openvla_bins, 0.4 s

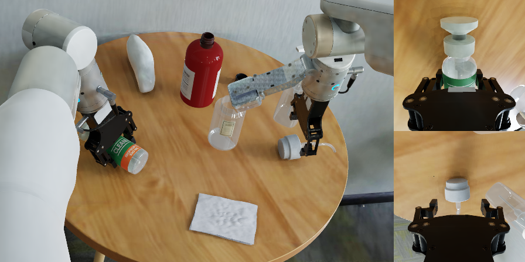R 183 1 922, -4 51 86, -15 -85 50, 66. L -131 29 882, 18 57 80, 56 -73 39, 44. Camera 717, 13 -67 -73

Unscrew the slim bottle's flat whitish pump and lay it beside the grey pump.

128 128 128 128 128 128 246 129 121 120 128 128 128 0
